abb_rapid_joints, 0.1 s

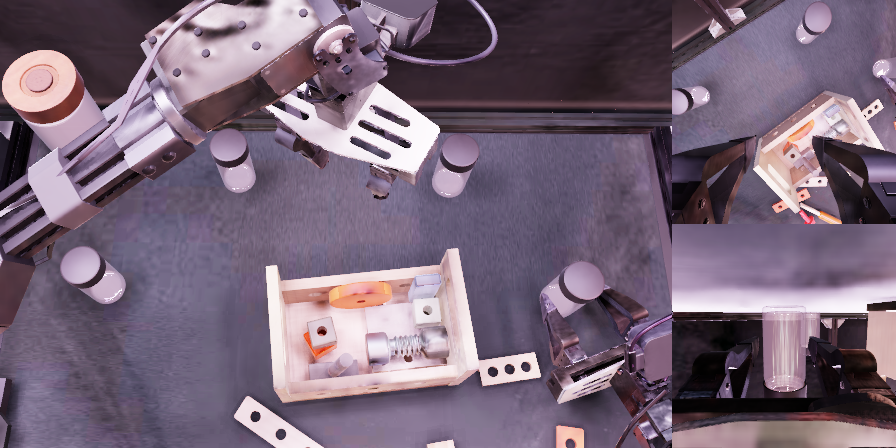R joints 8 26 74 75 -79 11, 184 -263 43, 91 34 -25, -35 94 1, 49. L joints 28 37 -54 1 99 -33, 249 -6 232, 8 -14 -99, -51 -86 8, 52. Camera -6 5 752, 36 0 -93, 0 -100 0
T_ROB_R: MoveAbsJ [7.7,26.5,74.2,74.9,-78.7,11.4], vmax, fine, tool0;
T_ROB_R: g_MoveTo 49.4;
T_ROB_L: MoveAbsJ [28.2,36.6,-54.2,1.1,98.9,-33.0], vmax, fine, tool0;
T_ROB_L: g_MoveTo 52.2;

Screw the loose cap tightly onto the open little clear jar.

T_ROB_R: MoveAbsJ [7.6,26.4,74.4,74.8,-79.1,11.5], vmax, fine, tool0;
T_ROB_R: g_MoveTo 52.8;
T_ROB_L: g_MoveTo 52.8;
